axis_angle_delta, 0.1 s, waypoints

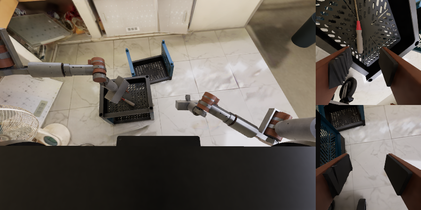R 478 -173 353, 53 2 -85, 0 -100 -3, 50. L 525 221 366, 20 -12 -97, 83 -51 24, 40. Base. Head 0 68. Camera 154 -1 1112, 37 1 -93, 0 -100 0

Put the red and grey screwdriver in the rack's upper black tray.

done
